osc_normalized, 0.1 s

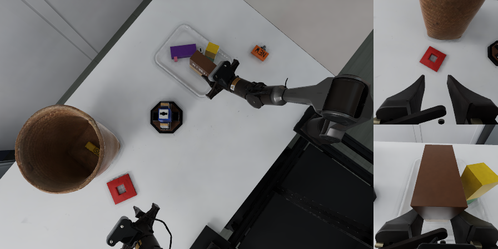R 434 -206 58, 80 1 -61, 2 -100 0, 41. L 323 324 173, 57 3 -82, 4 -100 -1, 42. Camera 335 44 938, 5 -6 -100, -77 -64 0

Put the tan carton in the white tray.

[-0.001, 0.000, -0.030, -0.002, 0.006, 0.005, 1.00, 0.000, 0.000, 0.000, 0.000, 0.000, 0.000, 0.15]
